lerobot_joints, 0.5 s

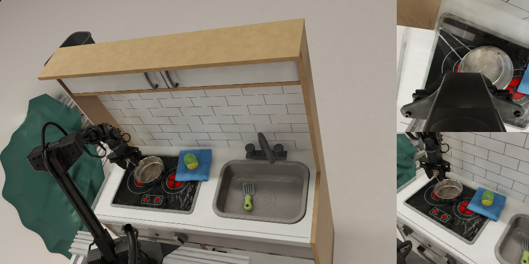R joints 24 20 20 2 46 2, 299 140 128, 4 3 -100, 35 -94 -1, 34. Camera -195 -503 913, 56 42 -72, 26 -91 -32
{"j1.pos": 24.2, "j2.pos": 20.4, "j3.pos": 20.0, "j4.pos": 2.1, "j5.pos": 46.1, "j6.pos": 2.4, "grip.pos": 61}

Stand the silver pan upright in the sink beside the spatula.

{"j1.pos": 25.5, "j2.pos": 21.5, "j3.pos": 20.5, "j4.pos": 1.0, "j5.pos": 45.2, "j6.pos": 3.6, "grip.pos": 61}
